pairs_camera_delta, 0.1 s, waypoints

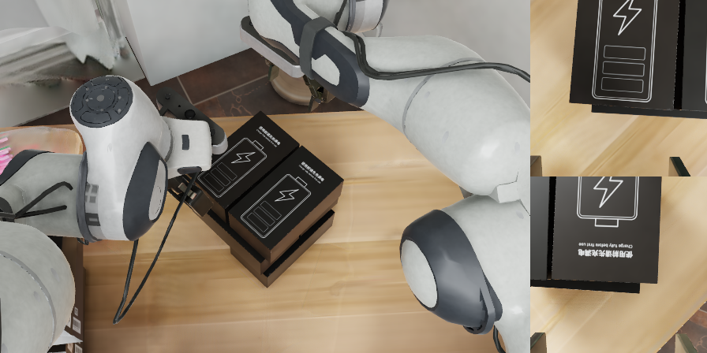R 47 -143 1131, -12 57 81, -74 -60 31, 88. L -135 21 1044, 13 30 94, 75 59 -29, 88. Camera 1166, 0 -47 -88

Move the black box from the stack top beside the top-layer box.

R: position x=+6 y=-6 z=+1 rotation rx=+0.8 ry=+1.1 rz=-0.4 | L: position x=+1 y=+5 z=-6 rotation rx=-1.2 ry=+0.2 rz=+1.1
